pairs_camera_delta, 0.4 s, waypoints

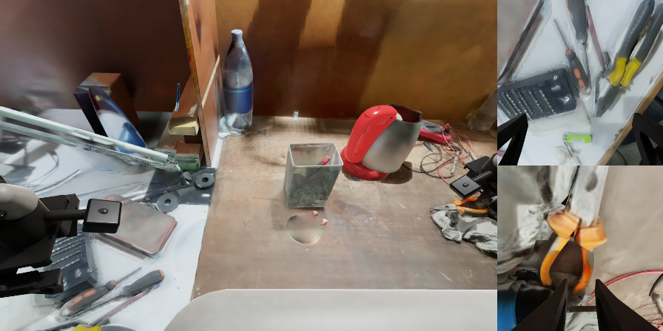R 599 78 648, 16 65 74, -33 -68 66, 24. L -289 145 381, -6 70 71, 25 70 -67, 89. Base. Camera 557, 0 -70 -72

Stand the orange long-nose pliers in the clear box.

R: position x=+1 y=+14 z=+17 rotation rx=+0.2 ry=+0.3 rz=+0.0 grip=+1 | L: position x=+0 y=+0 z=+0 rotation rx=+0.0 ry=-0.1 rz=-0.1 grip=+1
